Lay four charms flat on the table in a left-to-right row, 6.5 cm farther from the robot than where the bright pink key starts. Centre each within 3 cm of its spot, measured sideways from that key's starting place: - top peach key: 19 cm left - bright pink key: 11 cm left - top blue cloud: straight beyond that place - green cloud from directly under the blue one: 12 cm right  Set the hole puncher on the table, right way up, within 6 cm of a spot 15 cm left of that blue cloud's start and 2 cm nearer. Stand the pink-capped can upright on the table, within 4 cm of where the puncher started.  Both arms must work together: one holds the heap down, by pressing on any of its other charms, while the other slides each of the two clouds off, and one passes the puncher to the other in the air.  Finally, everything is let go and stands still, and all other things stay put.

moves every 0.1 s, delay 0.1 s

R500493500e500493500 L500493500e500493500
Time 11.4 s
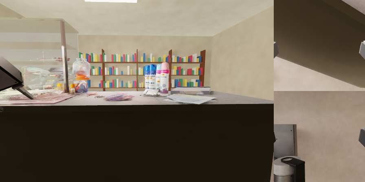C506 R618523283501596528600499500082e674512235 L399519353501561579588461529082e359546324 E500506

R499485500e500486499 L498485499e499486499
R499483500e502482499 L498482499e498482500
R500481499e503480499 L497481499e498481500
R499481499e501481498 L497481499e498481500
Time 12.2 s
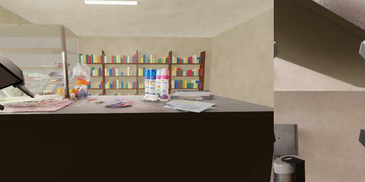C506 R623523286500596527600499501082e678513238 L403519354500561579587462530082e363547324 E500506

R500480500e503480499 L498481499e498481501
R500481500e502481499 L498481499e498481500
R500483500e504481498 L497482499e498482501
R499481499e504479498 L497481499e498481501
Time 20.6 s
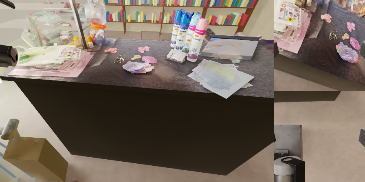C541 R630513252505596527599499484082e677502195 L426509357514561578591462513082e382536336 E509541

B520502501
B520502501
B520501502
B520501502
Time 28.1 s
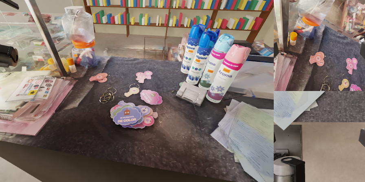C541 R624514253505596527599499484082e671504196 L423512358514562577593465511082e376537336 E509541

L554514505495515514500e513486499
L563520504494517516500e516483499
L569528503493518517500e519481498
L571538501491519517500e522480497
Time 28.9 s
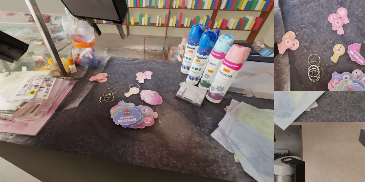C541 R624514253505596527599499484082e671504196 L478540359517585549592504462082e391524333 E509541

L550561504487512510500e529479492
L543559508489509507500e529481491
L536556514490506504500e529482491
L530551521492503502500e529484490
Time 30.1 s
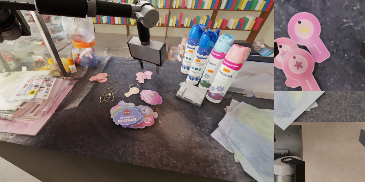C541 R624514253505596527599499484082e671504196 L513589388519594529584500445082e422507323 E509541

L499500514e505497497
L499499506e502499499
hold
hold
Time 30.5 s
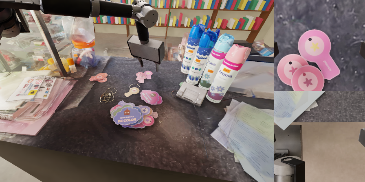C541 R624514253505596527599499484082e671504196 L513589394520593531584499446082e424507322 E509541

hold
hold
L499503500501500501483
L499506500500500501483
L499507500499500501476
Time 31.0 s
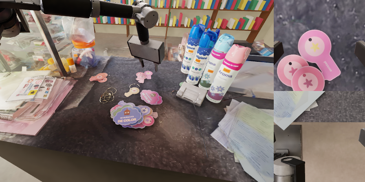C541 R624514253505596527599499484082e671504196 L513590394520593531584500446069e424507322 E509541

L499507501499500500480
L499508500500500501475
L499507500500500501480
L499507501499500501475
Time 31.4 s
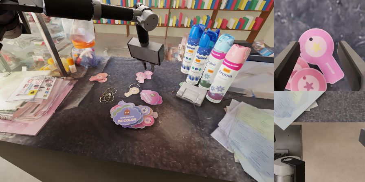C541 R624514253505596527599499484082e671504196 L512592394519593531584501446035e425508322 E509541

L499507500499500501480
L499507500500500500493
L500507500
L500504500
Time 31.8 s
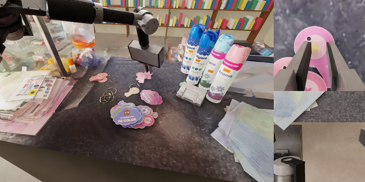C541 R624514253505596527599499484082e671504196 L512596394519593530584501446014e426509323 E509541

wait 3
L500501500
L500502500
L500502500
L500500500
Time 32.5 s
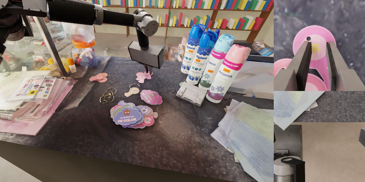C541 R624514253505596527599499484082e671504196 L512597394519593530584501446014e426509323 E509541

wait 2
L500498500
L500498499
L500498500
L499501501
L499503501499500500500
L501502512
L503501523
L500502527
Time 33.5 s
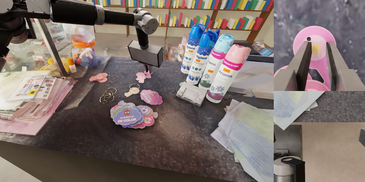C541 R624514253505596527599499484082e671504196 L512596398519594530584500446014e427512324 E509541

L498502527
L492501525
L488502523
L482501519
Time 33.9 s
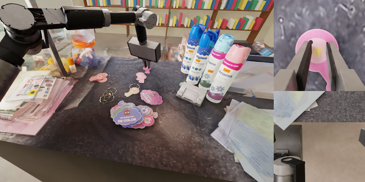C541 R624514253505596527599499484082e671504196 L511596409519594530584500446014e430519327 E509541

L477501514
L473500509
L471500506
L470500503
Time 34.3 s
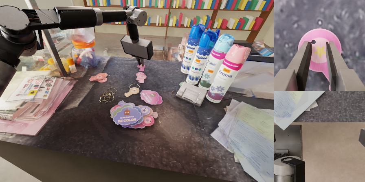C541 R624514253505596527599499484082e671504196 L500597414519593530584500446014e422520329 E509541

L470500501
L470500500
L470500501
L482500500
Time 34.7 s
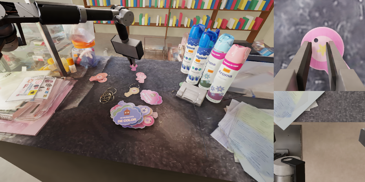C541 R624514253505596527599499484082e671504196 L489597415519593530584500446014e413517330 E509541

L494500500
hold
hold
L498487498500501500500
L497475497499502501500
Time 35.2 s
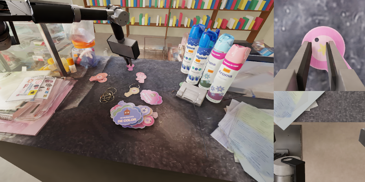C541 R624514253505596527599499484082e671504196 L485596415519594529584500446014e409515330 E509541

L481480484497511504511
L466490471495521508511
L455494464493525509517
L453495462492526510514
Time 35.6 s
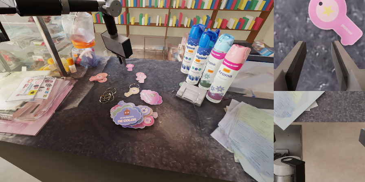C541 R624514253505596527599499484082e671504196 L475591406515597519570504428030e401512329 E509541

L452495461492526510517
L453494461493527510513
L459495467494523508512
L466496473495518507509
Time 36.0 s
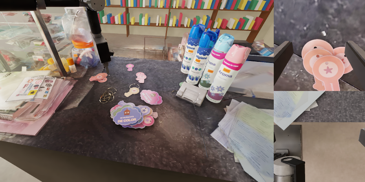C541 R624514253505596527599499484082e671504196 L455590389504600504536502407055e387510327 E509541

L482497486497509504500
L496498497
hold
hold
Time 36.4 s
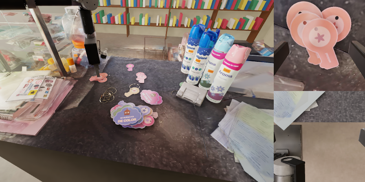C541 R624514253505596527599499484082e671504196 L448589384499600500524500403060e382509325 E509541

hold
L501507500
L501515500500498500500
L501516500
L501513500500499500500
L500509500
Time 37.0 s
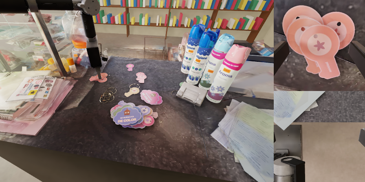C541 R624514253505596527599499484082e671504196 L449593384500600500526500403060e382510326 E509541

L500507499
L500504500
hold
hold
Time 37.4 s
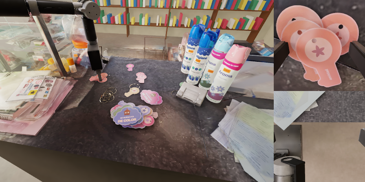C541 R624514253505596527599499484082e671504196 L449596384500600500526500403060e382511327 E509541

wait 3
L500501500
L500502500
L500502500
L500502500
L500502499
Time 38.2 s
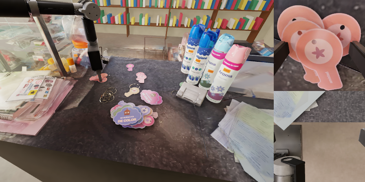C541 R624514253505596527599499484082e671504196 L449597384500600501526501403060e382511327 E509541

L500500500
L500500500
L500500500
L500498499
hold
L500499500500500500480
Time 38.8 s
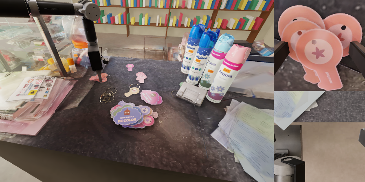C541 R624514253505596527599499484082e671504196 L449597384500600501526501404060e382511327 E509541

L501500501500499500480
L501500500500500500493
hold
L500493500
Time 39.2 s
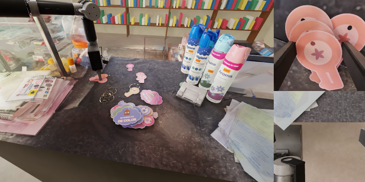C541 R624514253505596527599499484082e671504196 L449597384500600501527501404043e382511327 E509541

L500487500
L500485501
L501485501
L501491500
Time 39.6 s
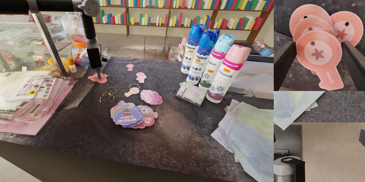C541 R624514253505596527599499484082e671504196 L448593384499600500527500404043e382510326 E509541

L501497500
hold
hold
R486503509502493501495 L509499514501502499500
R473506518505486502495 L519498527503504499500
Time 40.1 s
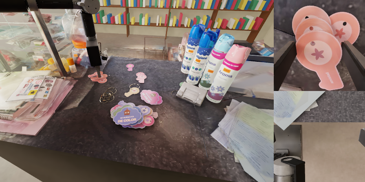C541 R623515254504596528599500486081e671504197 L449591385500600501526501404043e385510326 E509541

R460510527507479502489 L529499539504506499500
R451513533508474502490 L534498546504507499500
R448515534508473503487 L535499547504507499500
R448515534508473503489 L535500547504508499500
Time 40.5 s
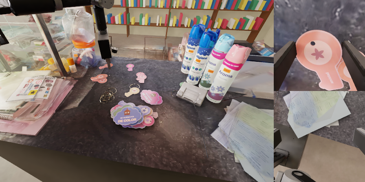C541 R604519266490592538598503519067e671504201 L461589402502600507517506402043e401516330 E509541

R448517534509472503486 L526511533503505499500
R448519533509472503489 L518521518502502499500
R449522532508472503487 L507518507
R449524532508472503489 L502513501
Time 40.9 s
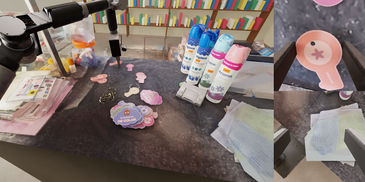C541 R582526281467585542581502559049e672505212 L471594414504599510510510401043e419526333 E509541

R450526532505480503488 L500506500500501500515
R450528531501487503491 L500501500500500500515
R450531530501487503489 L500500500500500500505
R451533529501487503491
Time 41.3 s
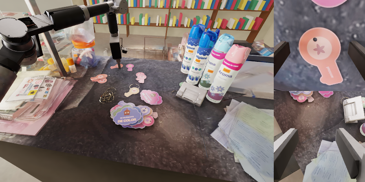C541 R560536295452579537561500579033e670504227 L471596414504599510510510401058e418527333 E509541

R452535528500488503489
R452536527501488503490e479497548
R453537527501487503489e477501550
R453537527501487503491
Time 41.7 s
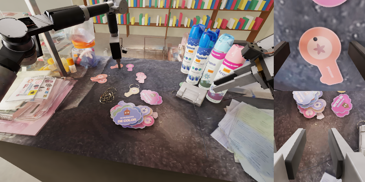C541 R539550307441575529545500590018e662503247 L471596414504599510510510401058e418527333 E509541

R452538527501488503492
R452538526500488503494
R460536520500490503491
R467534515500492503493
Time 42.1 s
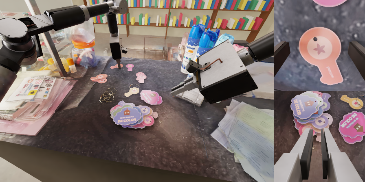C541 R520565319434572520528500596003e652509269 L471596414504599510510510401058e418527333 E509541

R475531510500496501500
R479529507
R482527504
R484528503
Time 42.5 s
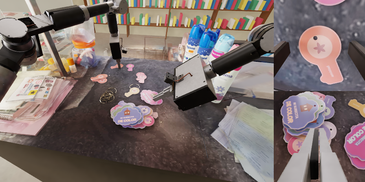C541 R509577323431570517523499597000e644514280 L471596414504599510510510401058e418527333 E509541

R492517501
R498505499
hold
hold
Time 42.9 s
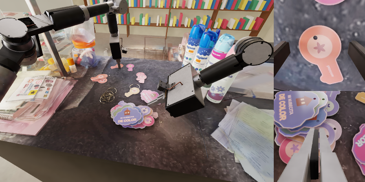C541 R506584324431571516523500597000e641516284 L471596414504599510510510401058e418527333 E509541

hold
R496504501 L500487499
R492508503 L500474499
R491510503 L503478480499497499500
R492510502 L506487461498494498500
R495508501 L504489448497494498507
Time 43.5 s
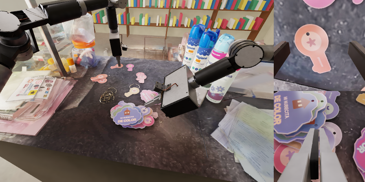C541 R503586325431571517523499597000e639517286 L472590409504599509513508401058e415522332 E509541

R498506501 L505491442497493497507
R499505501 L505492440497493497506
R499504500 L505493439497493497500
R500504500 L506493439497493497505
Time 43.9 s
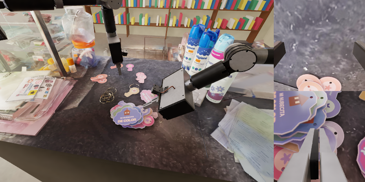C541 R502589326431571516523500597000e637518287 L474588384508600505525503403068e398509327 E509541

R500505500 L506493440497493497500
R500505500 L506493440497493497506
R500505500 L506493439497493497505
R500503500 L506494440498493498505
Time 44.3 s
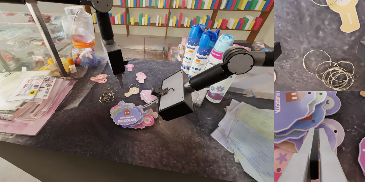C541 R502591326431571517523499597000e637518288 L477586358512599501536496407076e388501321 E509541

L506495440498493498500
L506497439498495498500
L506499439499497499500
L505500448
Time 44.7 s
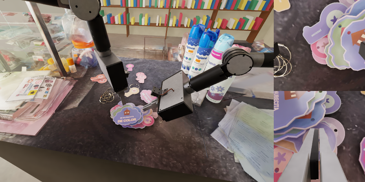C541 R502591326431571517523499597000e637519288 L480585332515599499545492411080e384493314 E509541

L504501457
L502501477
L500499494
hold
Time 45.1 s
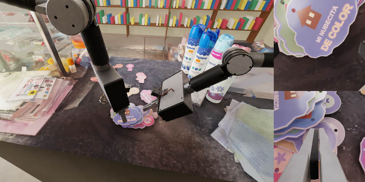C541 R502591326431571517523499597000e637519288 L481585317515599498545492411080e385489309 E509541

hold
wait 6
R500503500
R500503500
R500502500
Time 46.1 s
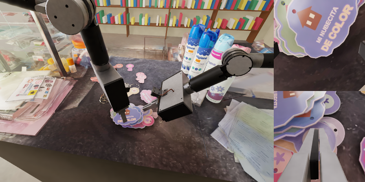C541 R502592326431571517523499597000e637519288 L481585317515599498545492411080e384488309 E509541

hold
hold
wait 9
R500500500 L501509500499502499500
L503519500498504498500
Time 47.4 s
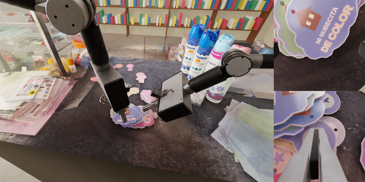C541 R502592326431570517523499597000e637519288 L482585318516599499545492411080e384489309 E509541

L502517500498502499500
L501510499
L500504500
hold
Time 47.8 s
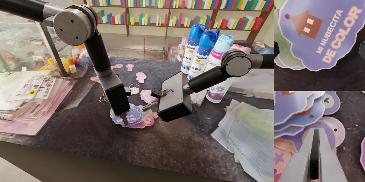C541 R502592326431570517523499597000e637519288 L482591318517598497542489410080e385491312 E509541

hold
hold
L501503499
L502506499501500500500
R500500500 L500504500
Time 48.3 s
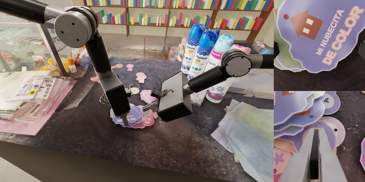C541 R502592326431570517523499597000e637519288 L483592318518598497542490410080e385491312 E509541

hold
L500500500500500500492
L500500501500500500492
L500500501500500500484
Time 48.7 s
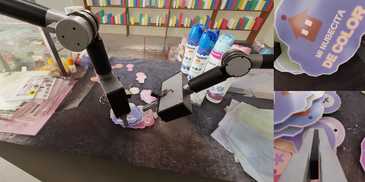C541 R502592326431570517523499597000e637519288 L483593318517598497542490410075e385491312 E509541

L500499500500500500486
L499499500500500500490
L500500501500500500490
L500500501500500500490
